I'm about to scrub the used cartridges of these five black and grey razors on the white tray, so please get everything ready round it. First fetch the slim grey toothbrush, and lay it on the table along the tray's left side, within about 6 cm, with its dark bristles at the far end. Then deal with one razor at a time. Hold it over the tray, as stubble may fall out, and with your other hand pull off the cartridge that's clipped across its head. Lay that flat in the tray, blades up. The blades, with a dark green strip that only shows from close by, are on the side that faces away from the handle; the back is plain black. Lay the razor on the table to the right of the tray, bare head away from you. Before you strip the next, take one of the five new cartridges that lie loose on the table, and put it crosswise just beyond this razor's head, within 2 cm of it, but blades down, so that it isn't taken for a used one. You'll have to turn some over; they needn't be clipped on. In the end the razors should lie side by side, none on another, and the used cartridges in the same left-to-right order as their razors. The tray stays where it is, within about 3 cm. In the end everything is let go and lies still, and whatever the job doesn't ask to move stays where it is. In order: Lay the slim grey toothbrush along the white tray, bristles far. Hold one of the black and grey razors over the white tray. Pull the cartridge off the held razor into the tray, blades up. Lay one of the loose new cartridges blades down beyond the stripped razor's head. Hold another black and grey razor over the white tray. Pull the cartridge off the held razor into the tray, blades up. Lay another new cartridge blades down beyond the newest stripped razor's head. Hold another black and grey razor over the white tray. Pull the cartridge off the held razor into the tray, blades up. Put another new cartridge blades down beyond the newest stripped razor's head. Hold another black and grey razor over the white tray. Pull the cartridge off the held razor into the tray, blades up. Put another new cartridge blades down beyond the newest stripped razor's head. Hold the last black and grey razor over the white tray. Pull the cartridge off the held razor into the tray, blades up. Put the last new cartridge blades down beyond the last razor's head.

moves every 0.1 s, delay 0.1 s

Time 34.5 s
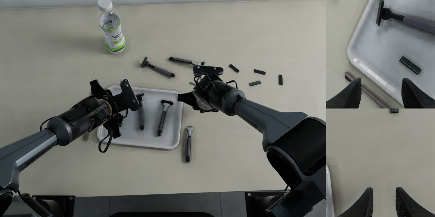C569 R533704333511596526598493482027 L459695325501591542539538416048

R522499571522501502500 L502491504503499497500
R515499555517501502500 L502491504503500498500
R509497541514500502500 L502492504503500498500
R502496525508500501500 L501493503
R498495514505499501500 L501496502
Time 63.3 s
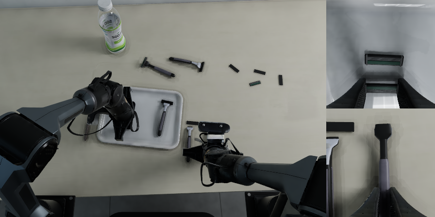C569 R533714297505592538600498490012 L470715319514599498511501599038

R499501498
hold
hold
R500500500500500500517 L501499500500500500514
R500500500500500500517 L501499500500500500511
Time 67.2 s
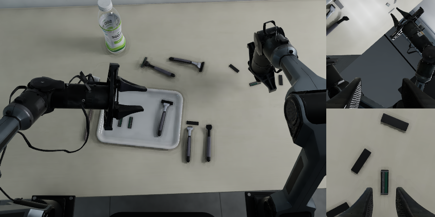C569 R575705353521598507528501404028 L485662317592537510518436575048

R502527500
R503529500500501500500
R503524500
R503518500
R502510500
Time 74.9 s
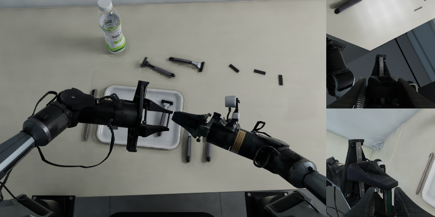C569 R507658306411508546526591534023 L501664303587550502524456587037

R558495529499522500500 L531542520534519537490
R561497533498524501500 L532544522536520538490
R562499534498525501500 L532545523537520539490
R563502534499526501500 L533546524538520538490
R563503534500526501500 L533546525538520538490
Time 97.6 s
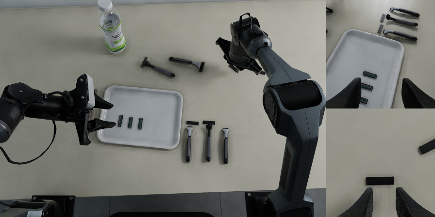C569 R559707366514598513571499429027 L464673311573567510517495402048

R500494503
R500498501
hold
hold
hold
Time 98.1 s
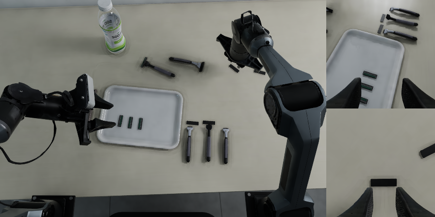C569 R559705367514598515571500429027 L464673311573567510517495402048

R500504499500500500528
R500507500500500500528
R500514500500499500515
R501522501
R501529501
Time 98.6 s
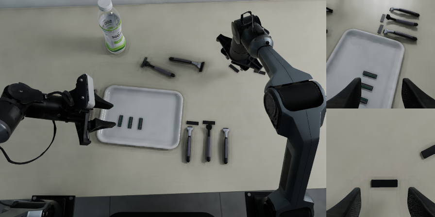C569 R559706367514598516571501429055 L464673311573567510517495402048

R502533500
R502529499
R502523499
R501515499
R501511499
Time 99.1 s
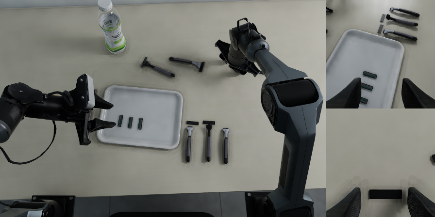C569 R560714368514598516571501430055 L464673311573567510517495402048

R501509498
R501509498
R501509498
R501509497
R501507497
R500504498
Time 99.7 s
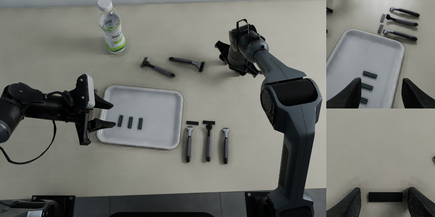C569 R560715368514598516571501430055 L464673311573567510517495402048

R500504499
R500504499
R500503499499500500460
R500503499499500500460
R499503499499500500460
R499503499499500500464
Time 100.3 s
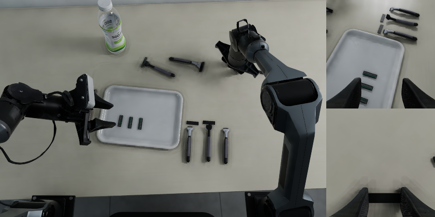C569 R560715368515598516571501430037 L464673311573567510517495402048

R499503499499500500464
R499503499499500500464
R499498499
R499493499
R498482493499498500490
R497472488500496500490
R492465470500490500490
R488460455501484500490
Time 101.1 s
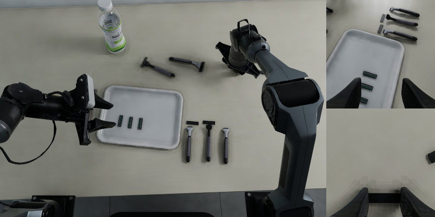C569 R561713365515598514572499431037 L464673311573567510517495402048

R483464440502477500490
R479469433503473501490
R477475429503471501490
R477479428503470502490
R478484431503471502490
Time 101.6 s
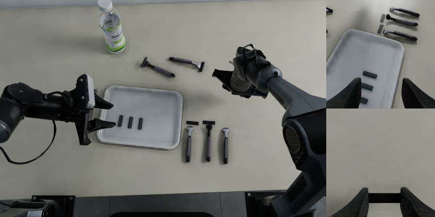C569 R555704338510598516590498457037 L464673311573567510517495402048

R480487435503473502490
R484490451504479502490
R487491466504485502490
R491492484504491502490
R494492495503496502490
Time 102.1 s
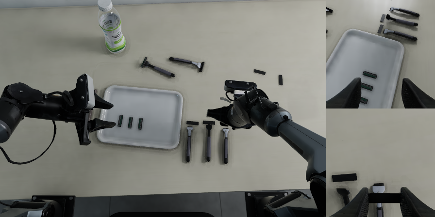C569 R549702315504598518599499486037 L464673311573567510517495402048

R495492501503498502490
R496492502503499501490
R496492502503499501490
R497492502503499502490
R498493502
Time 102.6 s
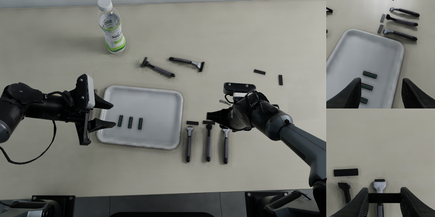C569 R549701314503598519599499488037 L464673311573567510517495402048

R498496501
R499498501
hold
hold
R499503502
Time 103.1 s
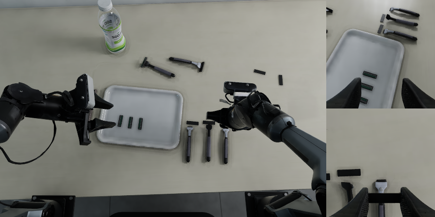C569 R549700314502598521599500489037 L464673311573567510517495402048

R499507503
R499516506
R499525507
R500532507499499499490
R501534507
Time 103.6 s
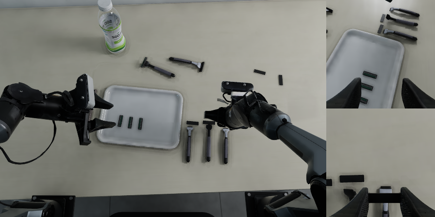C569 R547704316501598522599502490037 L464673311573567510517495402048

R503531506
R503527504
R504520502
R504515500
R505510499
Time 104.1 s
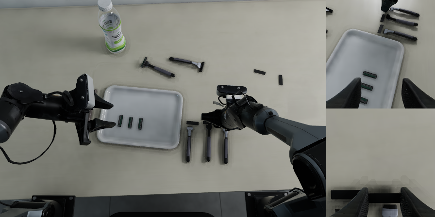C569 R546713319500597522600502491037 L464673311573567510517495402048

R505507499
R505506498
R505506498
R505505498
R505505498
R504504498
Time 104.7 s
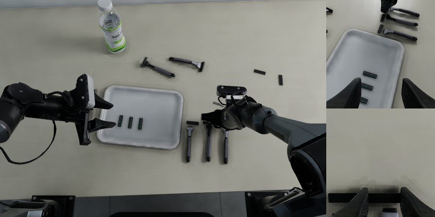C569 R547714319501597522600501491037 L464673311573567510517495402048

R503503498
R501502499
hold
hold
hold
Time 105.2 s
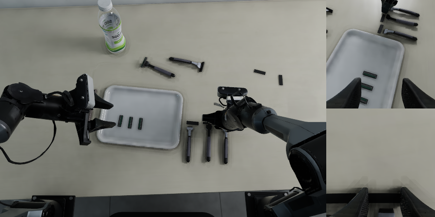C569 R548715318502598521600500490037 L464673311573567510517495402048

hold
R500499500500500500514
R500499500500500500509
R500497500500500500507
R500496500
R500488500
R500481501
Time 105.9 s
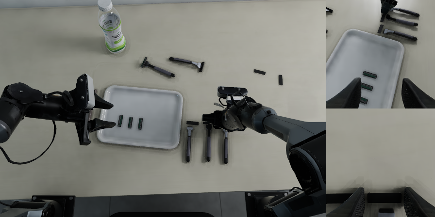C569 R548715318502598521600500490046 L464673311573567510517495402048

R495474509499508503500
R490471517497515507500
R481472532495529513500
R474475542494539517500
R469482550492548521500
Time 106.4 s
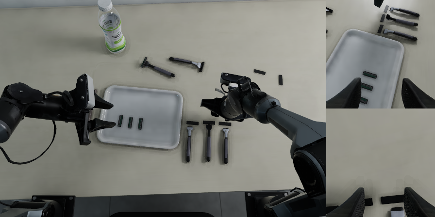C569 R544706326498598519596507471046 L464673311573567510517495402048

R467487552490551523500
R466491553489553524500
R465492554489553524500
R464495555489553524500
R464496555489553524500
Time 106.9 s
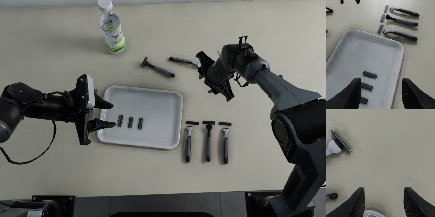C569 R531703349481597516548524415046 L464673311573567510517495402048

R466498552490550523500
R469498548491547522500
R476498536493536517500
R482497527495526513500
R489496516498514508500
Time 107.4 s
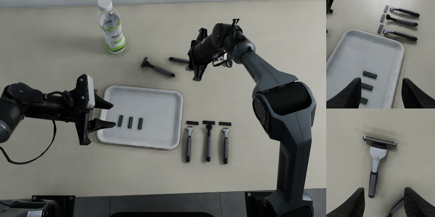C569 R519705368468592522481517403046 L464673311573567510517495402048

R493495508499507505500
R495495503500502503500
R496494503
R496494502
R497494502
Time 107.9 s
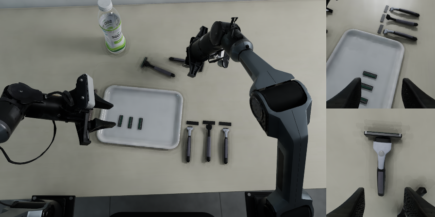C569 R518705371467591524472514405046 L464673311573567510517495402048

R497496501
R498497500
R499498500
hold
hold
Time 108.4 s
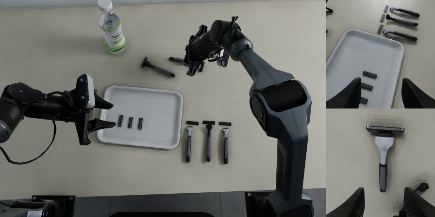C569 R517704372465591524471515405046 L464673311573567510517495402048

hold
hold
R500502500500500500482
R499505501500500500482
R498512502500501500491
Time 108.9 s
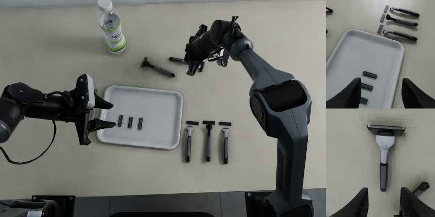C569 R517704372465590525471515405034 L464673311573567510517495402048

R497519503
R496523506
R495524507
R494519506
R495513505
